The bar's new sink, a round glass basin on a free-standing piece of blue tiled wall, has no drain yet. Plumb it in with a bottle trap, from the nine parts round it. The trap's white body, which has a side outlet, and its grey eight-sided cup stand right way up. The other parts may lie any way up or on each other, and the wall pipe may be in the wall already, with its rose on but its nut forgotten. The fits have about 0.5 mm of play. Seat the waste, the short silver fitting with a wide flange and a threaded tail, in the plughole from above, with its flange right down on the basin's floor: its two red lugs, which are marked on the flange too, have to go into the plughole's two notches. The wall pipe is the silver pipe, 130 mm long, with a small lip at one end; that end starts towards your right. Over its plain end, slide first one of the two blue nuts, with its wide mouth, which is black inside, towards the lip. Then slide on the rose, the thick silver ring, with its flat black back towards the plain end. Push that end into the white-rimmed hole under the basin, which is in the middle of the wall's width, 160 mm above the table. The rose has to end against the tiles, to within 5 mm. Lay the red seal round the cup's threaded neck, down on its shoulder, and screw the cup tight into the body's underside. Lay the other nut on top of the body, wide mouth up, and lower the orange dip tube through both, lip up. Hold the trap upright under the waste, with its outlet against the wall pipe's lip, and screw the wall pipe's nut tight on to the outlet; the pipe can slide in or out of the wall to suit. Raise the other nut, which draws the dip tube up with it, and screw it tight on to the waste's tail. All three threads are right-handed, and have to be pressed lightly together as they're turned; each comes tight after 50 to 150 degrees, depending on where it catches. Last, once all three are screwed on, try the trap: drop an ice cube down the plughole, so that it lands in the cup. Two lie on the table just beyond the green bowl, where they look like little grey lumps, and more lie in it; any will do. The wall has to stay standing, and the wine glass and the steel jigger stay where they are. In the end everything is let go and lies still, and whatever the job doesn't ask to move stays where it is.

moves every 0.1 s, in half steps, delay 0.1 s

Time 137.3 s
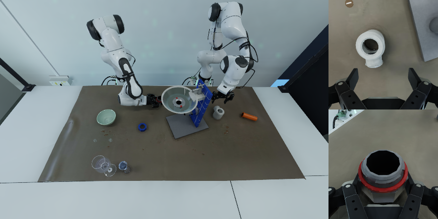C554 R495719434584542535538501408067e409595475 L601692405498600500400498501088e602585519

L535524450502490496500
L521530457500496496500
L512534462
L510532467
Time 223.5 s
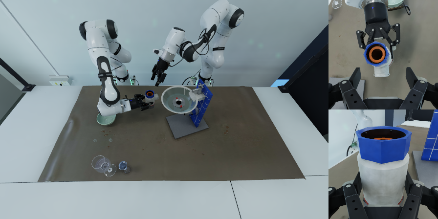C554 R478687409586520546547500412066e399598468 L483658420459584464461520590081e603586512

R553508414502506498490 L600514553478482468500
R558514409504504498490 L604512527476482466500
R559516411504504498490 L603512507476482468500
R560518409504504498490 L604514478474480469500
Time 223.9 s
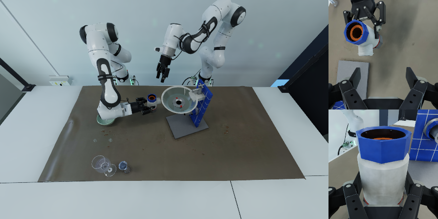C554 R483686398588520543544499410066e400601463 L493660428475586455461534586081e609586519

R560516405504506498490 L606514460472480467500
R558514409504506498490 L603514450472480469500
R558514407504504498490 L603512444472480469500
R560514407504504498490 L602512442470482469500
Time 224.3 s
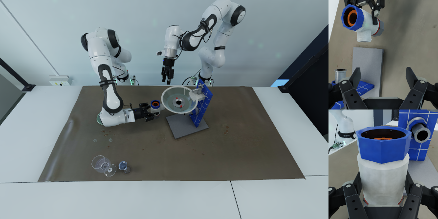C554 R490687386589520540541500409066e402608456 L504663423491583445463548579081e609586522

R558514409502504498490 L596512443472482469500
R561514413502506498490 L596514441470482469500
R561514419502506498490 L594514439470480467500
R560512427504506498490 L588514440470482469500
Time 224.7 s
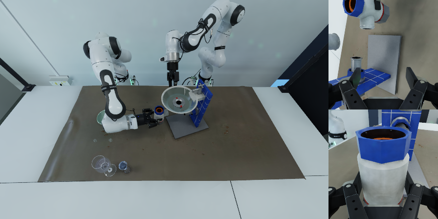C554 R496687374590519538539500408066e404615449 L517666415506577436468562571081e607586523

R563510453 L586516438470482469500
R566508475 L585516434468482469500
R557508490 L576512441471484473500
R561506501 L572512442473486475500
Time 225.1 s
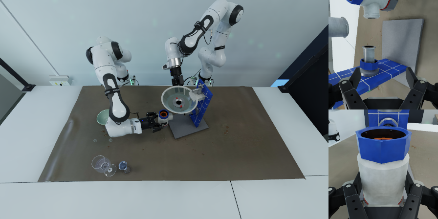C554 R503687368591519537537500407066e406621445 L528669407521567429474574562081e604586521

R557504506 L568512442474486479500
R549504505 L557506449476488483500
R547506505 L549508454481490488500
R543506503 L542506457483492490500
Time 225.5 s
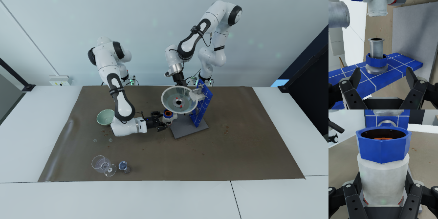C554 R510687370591518537538500407066e409621445 L535672400531559425480581555081e601585518

R539506504 L538502460483494492500
R532506502 L530498466485494496500
R530506501 L525496469486494498500
R528506501 L521496472486496500500
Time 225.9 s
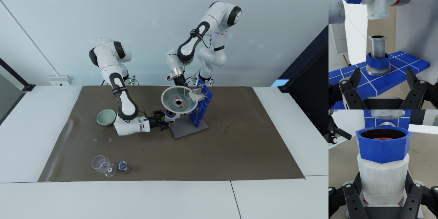C554 R514686371591518537538500407066e410621446 L539675396534556424483583553081e599586515

R528506501 L521494470488496499500
R528506501 L521496468488496499500
R524508499 L517496472488496501500
R524508499 L515496470488496501500
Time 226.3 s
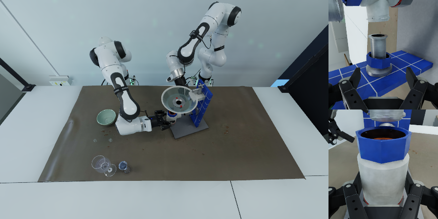C554 R516686371591518537538500407066e411621446 L541676395535555424483583552081e598586514

R524506501 L513498468490498501500
R522506500 L511494471490498501500
R520508500 L509492473490498503500
R516508498 L507490475488498503500
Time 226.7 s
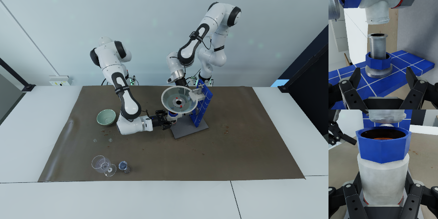C554 R518686372591518537538500407066e412621446 L542677394536555424483584552081e597586513

R514508496 L508488477488498503500
R514508496 L508488479488498503500
R514508496 L508490479490498501500
R512508499 L506492483492498501500
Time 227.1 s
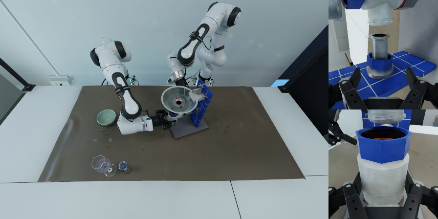C554 R518686372591518537537500407066e412621446 L542676392536553423482584551081e597586513

R510506499 L503496488
R506504497 L499498494
R502502498
hold
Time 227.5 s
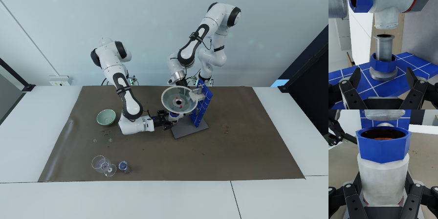C554 R520687372591518536537501407066e412622446 L543676390536552422482586548081e597586512

hold
hold
hold
hold
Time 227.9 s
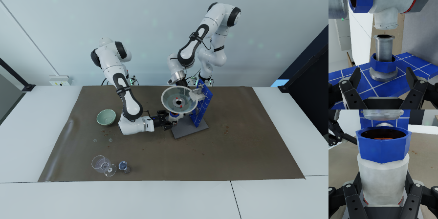C554 R520687371592518536537501407066e412622446 L542676390536552422482586548081e597586512

hold
hold
hold
L504498502
L504498502
L504498502
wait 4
R502500502 L507506489502500498500
R506498503 L513516476502502496500
R511498505 L518524466503502494500
R513498507 L519532458505502491500
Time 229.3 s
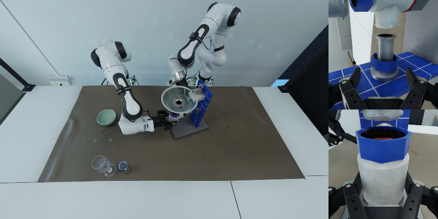C554 R520687372591518536537501407066e412622446 L544676389537551422483586548081e596586511

R515498506 L515538454505502491500
R515500504 L511538453507502493500
R512502503 L504532459506504495500
R512502501 L502528462506504495500
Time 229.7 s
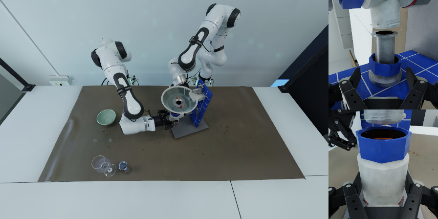C554 R521686373591517537537501407066e413622446 L548679385540550423486586548081e595586508

R512502501 L498522468506504495500
R512502499 L499520470506504497500
R512502499 L499518472506504497500
R512500499 L501518472506504497500
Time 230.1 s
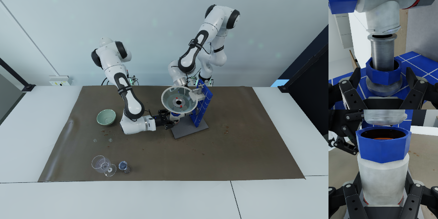C554 R522686373591517537538501407066e413622446 L549682382541549423487586549081e593587504

R514500500 L499516476506506497500
R516500500498500500490 L496512480506506497500
R514500500 L494510485504506498500
R512500499 L492508487504506498500
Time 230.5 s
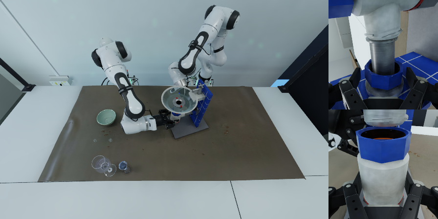C554 R523686374591517537538501407066e413622446 L550683380541549424488586549081e592587503

R510502497 L492508487504506500500
R510502497 L493508489504504500500
R510502497 L495508489
R508502497 L495506492
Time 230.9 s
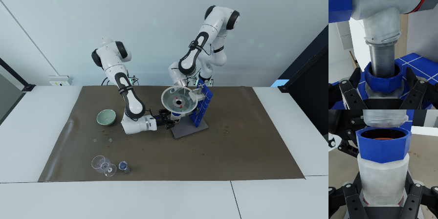C554 R523686374591517537538501407066e414622446 L549683379541550423489586550081e592587502

R508502499 L496504496
R506502499 L496500500
L496498502
L498496504
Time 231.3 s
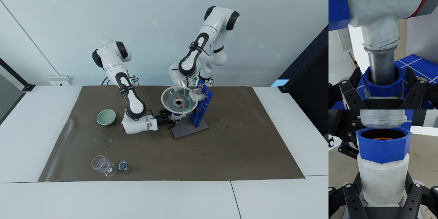C554 R524686373591518537538500407066e414622446 L549684378540551424489585551081e592588501

L498498504
R496500500 L500498504
R496500500 L502498502
R496500500 L504498502
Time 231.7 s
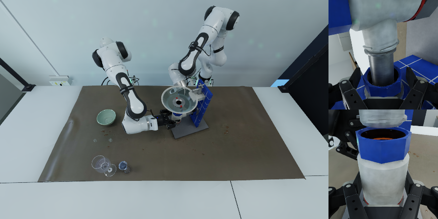C554 R525686373591518537538500407066e414622446 L548684378540551423489585551081e592588501

L504498502
L502498502
L502498502
L502498502
L502498502
L502498502
L502498502
L502498502
L502498502
L502498502
L502498502
L502498502
L502498502500500500460
L500498502500500500460
L500498502500500500460
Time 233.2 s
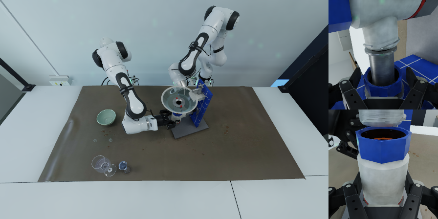C554 R524686373591518537537500407066e414622446 L549684378540551424489585551074e592588501

L500498502500500500460
L500498504500500500460
L500498504500500500460
L500498504500500500460
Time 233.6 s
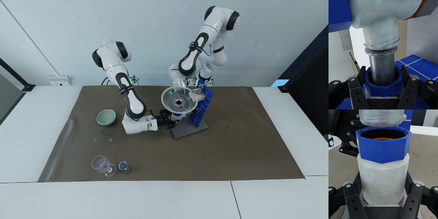C554 R524686373591518537538500407066e414622446 L549684378540550424489585551064e592588501

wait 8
L496500500499500506490
L490498497495500513490
L483498496494500517490
L477498494494502519490
L471498491496502517490
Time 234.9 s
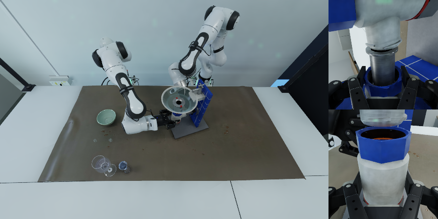C554 R524686373591518537538500407066e414622446 L548684378540551423486586550064e592588501

L465498490495504513490
L460498488497504510490
L452500485497506508490
L446500482497506508490
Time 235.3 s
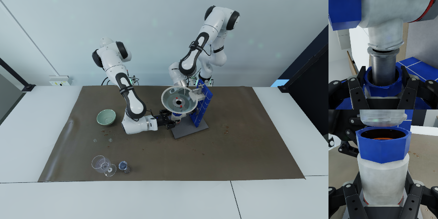C554 R524686373591518537538500407066e414622446 L548684378539551423484586549064e592588501

L439500481497506508490
L431500477497506508490
L425500476497506508490
L425500474497504506490
L427500476499504506490
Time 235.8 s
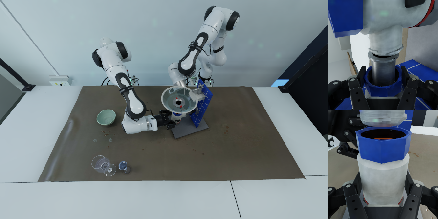C554 R524686373591518537538500407066e414622446 L546684377538551423484586549064e591588501

L433500477499502506490
L437500479499502506490
L441500480
L446500482
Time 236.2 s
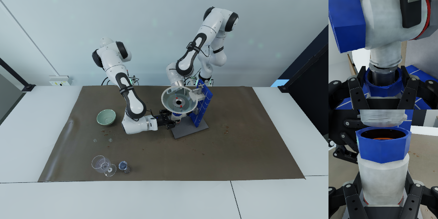C554 R524686373591518537538500407066e414622446 L542684376536551422484586548064e589589499

L450500483
L454500485
L458502487
L460502486
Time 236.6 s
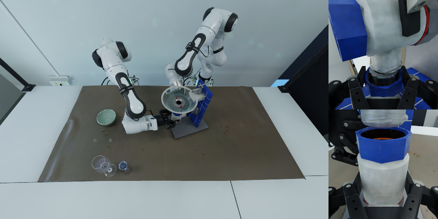C554 R524686373591518537538500407066e414622446 L540683375536551422484586548064e589589498

L462502488
L464502488
L475502491
L479502494
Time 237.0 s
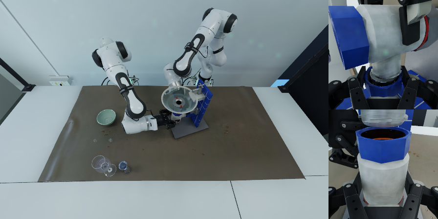C554 R524686373591518537538500407066e414622446 L538683374537551422483586548064e587589496

L479502494
L479502494
R504500500 L473502491
R506500501 L469502489
R506500501 L462502488
R506500501 L458502487
R506500501 L458500487490504501490
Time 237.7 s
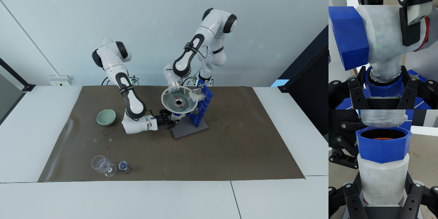C554 R524686373591518537538500407066e414622446 L538683374538551422483586548064e587590496

R506500501 L458500487482504498490
R506500501 L458498485473506495490
R506500501 L458496487467506494490
R508500503 L458500487484508500490
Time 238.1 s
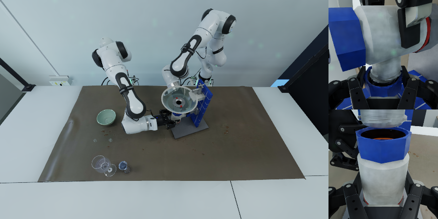C554 R524686373591518537538500407066e414622446 L538683374541544420485590541064e585590495

R508502503 L459502490503508508490
R508502503 L461504490518510514490
R511502505 L461506492526510517490
R511502505 L463504490511512513490
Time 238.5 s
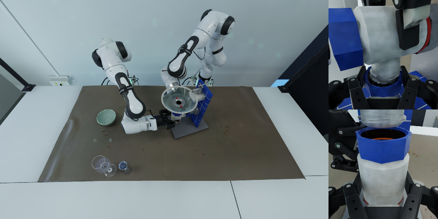C554 R523686373591518537537500407066e414622446 L537683374542542420486591540064e584591494

R511500505 L463502490495512507490
R511500507 L465500490480512500490
R511500507 L465498490469512495490
R511500507 L465496490463510494490
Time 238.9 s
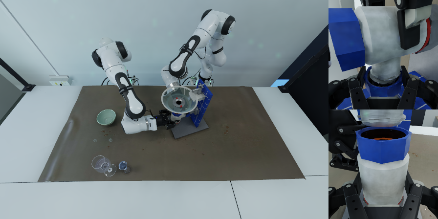C554 R523686373591518536537500407066e414622446 L537683374541542419486591540064e584591494

R511502507 L465496490461508492490
R511502507 L465496490461510492490
R511502507 L465496490461510490490
R511502507 L465496490463510490490
